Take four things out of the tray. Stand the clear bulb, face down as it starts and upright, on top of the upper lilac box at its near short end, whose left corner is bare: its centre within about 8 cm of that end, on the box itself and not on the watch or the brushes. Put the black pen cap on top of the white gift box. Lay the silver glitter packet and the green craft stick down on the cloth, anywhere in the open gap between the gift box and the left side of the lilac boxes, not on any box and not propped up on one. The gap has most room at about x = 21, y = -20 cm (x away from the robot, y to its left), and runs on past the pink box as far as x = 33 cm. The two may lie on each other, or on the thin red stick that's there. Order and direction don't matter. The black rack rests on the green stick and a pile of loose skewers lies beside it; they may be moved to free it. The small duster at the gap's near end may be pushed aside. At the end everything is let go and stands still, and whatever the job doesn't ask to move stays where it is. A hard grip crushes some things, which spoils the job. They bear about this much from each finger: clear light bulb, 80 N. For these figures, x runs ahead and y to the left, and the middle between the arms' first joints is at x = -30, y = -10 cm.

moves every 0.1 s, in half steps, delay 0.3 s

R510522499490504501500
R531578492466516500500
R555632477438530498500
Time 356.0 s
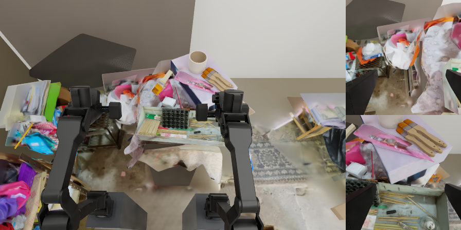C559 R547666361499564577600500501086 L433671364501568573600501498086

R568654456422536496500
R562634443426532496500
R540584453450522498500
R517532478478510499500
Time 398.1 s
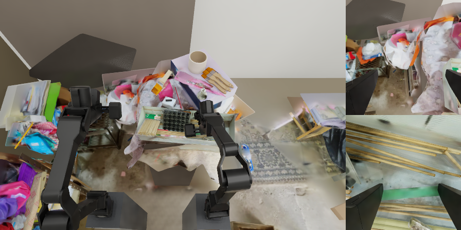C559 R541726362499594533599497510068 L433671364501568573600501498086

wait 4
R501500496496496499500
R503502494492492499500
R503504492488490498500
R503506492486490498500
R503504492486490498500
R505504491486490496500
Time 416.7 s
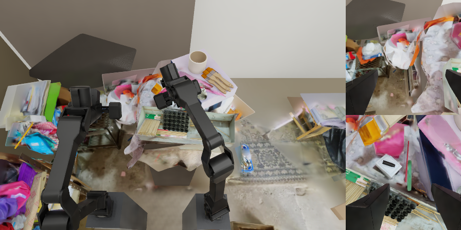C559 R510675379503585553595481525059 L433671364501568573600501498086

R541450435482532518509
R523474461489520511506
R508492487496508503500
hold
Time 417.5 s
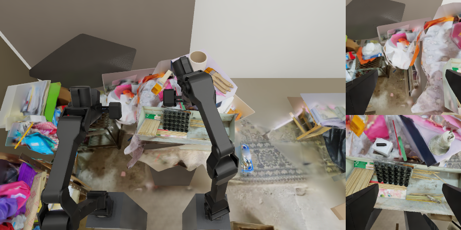C559 R518664364503591542600497500079 L433671364501568573600501498086

R512520504496500498500
R523538507492502499500
R533556506488504498500
R546572504484504498500
R553586497482504500500
R558596487480504501500
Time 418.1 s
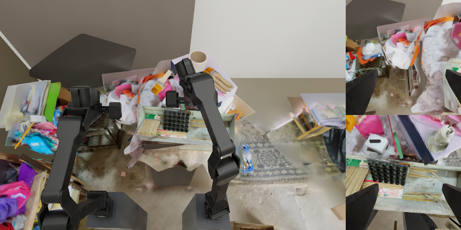C559 R523671365504593536600496499079 L433671364501568573600501498086

R559602479479506503500
R561604468479506503500
R556600459479504503500
R550594454481504506500
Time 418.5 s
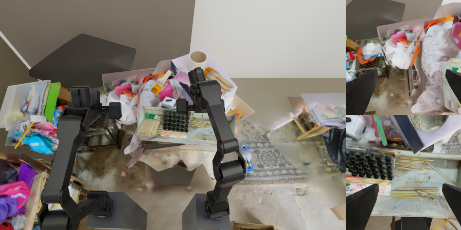C559 R533687363505597525600495496079 L433671364501568573600501498086

R542584453485504506500
R534570456487504504500
R525552465490504503500
R513530477496502503500
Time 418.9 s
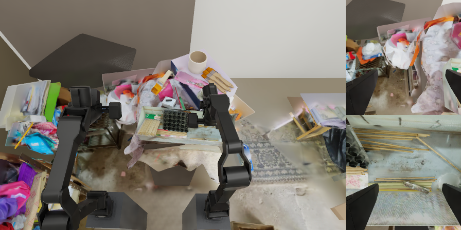C559 R545708353502600510600498492079 L433671364501568573600501498086

R503510492
hold
hold
hold
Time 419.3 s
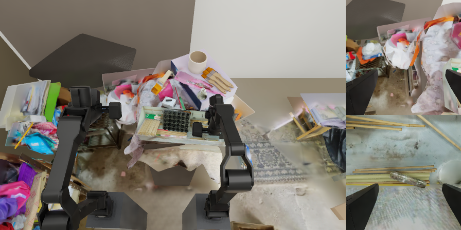C559 R548715348501600505600500491079 L433671364501568573600501498086

hold
R500502500496502501500
R500508500494502501500
R498510500494500501500
R500510500494502501500
R500508500494502501500
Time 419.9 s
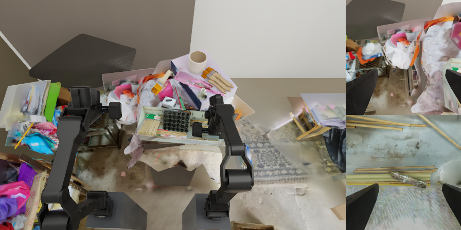C559 R548716348500600503600500491079 L433671364501568573600501498086

R500508500494502501500
R500508500494502503500
R500510500492502501500
R500510500492502501500
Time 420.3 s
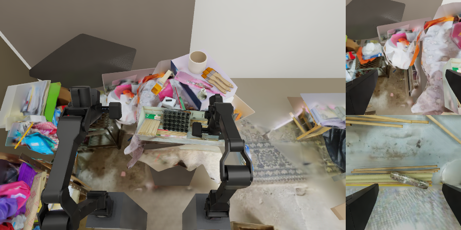C559 R548717348499600499600501490079 L433671364501568573600501498086

R500510498494500501500
R500510498494500503500
R500510498492502501500
R500510500494502501500
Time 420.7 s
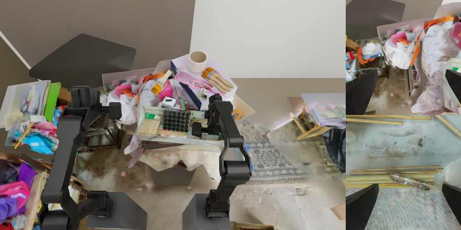C559 R548719348498600494599501489079 L433671364501568573600501498086

R500510500494500501500
R500508500
R502508500496502501500
R500508500
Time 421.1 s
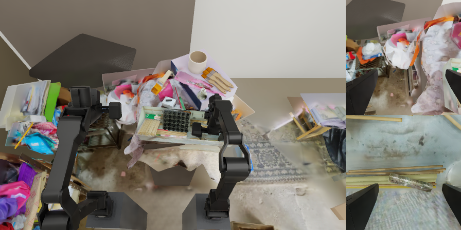C559 R548721348497599490599502488079 L433671364501568573600501498086

R500508500
R500510498
R500510498
R500510500
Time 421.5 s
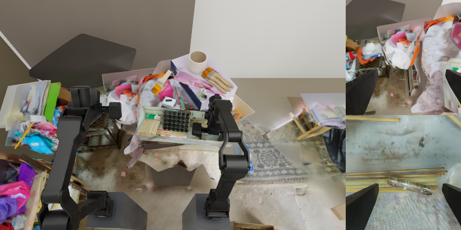C559 R548722348496599488599502487079 L433671364501568573600501498086

R500510500
R500508500
R500504498
hold
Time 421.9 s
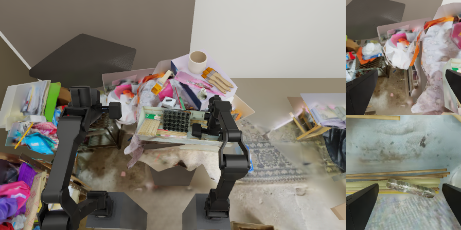C559 R548724348496599488599502487079 L433671364501568573600501498086

hold
R500500498500500500495
R498500498500500500495
R500500498500500500492
R500500500500500500492
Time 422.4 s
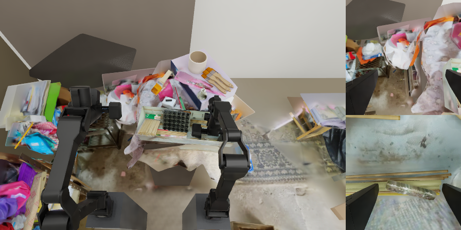C559 R548725348496599488599502487078 L433671364501568573600501498086

R500500500500500500495
R500500500500500500492
R500500500500500500495
R500500502500500500492
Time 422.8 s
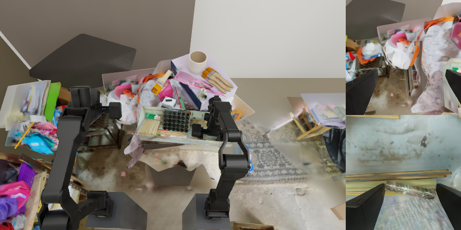C559 R548725348496599488599502487064 L433671364501568573600501498086

R500500500500500500492
R500500500500500500495
R500500500500500500492
R502500500500500500495
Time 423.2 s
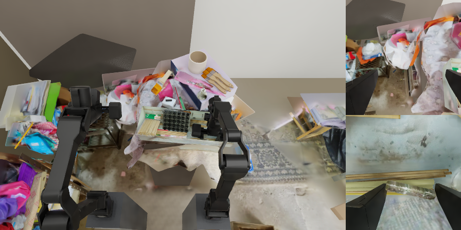C559 R548725348496599488599502487058 L433671364501568573600501498086

R500500500500500500495
R500500500500500500506
hold
hold
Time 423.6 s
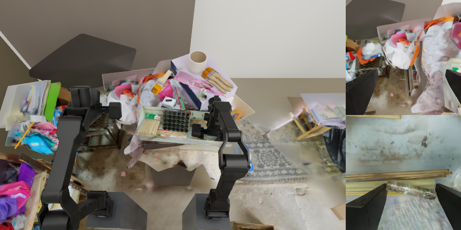C559 R548725348496599488599503487057 L433671364501568573600501498086

hold
R496464501506500497500
R492428503513502496500
R485416504525504493500
R483426504533506492500
R472432515535506492500
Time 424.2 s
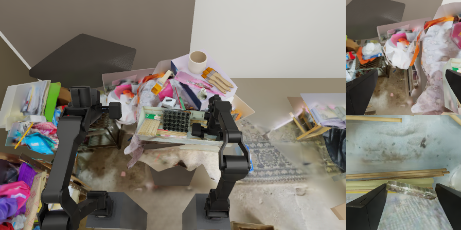C559 R547721348497600491599502487057 L433671364501568573600501498086

R463430523535510492500
R445428537531514494500
R431432548529518496500
R427434553527518497500
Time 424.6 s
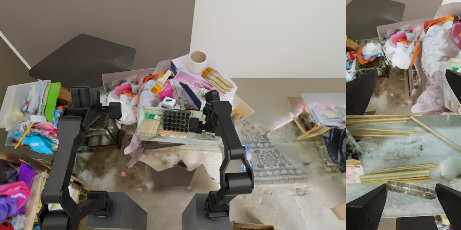C559 R542704350503599515598500483057 L433671364501568573600501498086

R427434553527520497500
R427432553527520497500
R427432553527518497500
R457460533514510498500
